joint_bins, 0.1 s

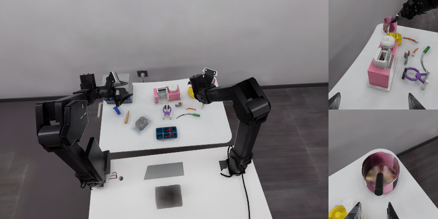R joints 21 108 52 10 40 34, 436 -259 118, 70 -41 -58, -50 -86 0, 26. L joints 1 100 55 -1 61 45, 389 152 206, 31 -88 -35, -94 -33 0, 67. Camera -115 12 931, 46 -3 -89, -10 -100 -2

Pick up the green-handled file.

128 125 137 100 120 154 97 128 128 128 128 128 128 196
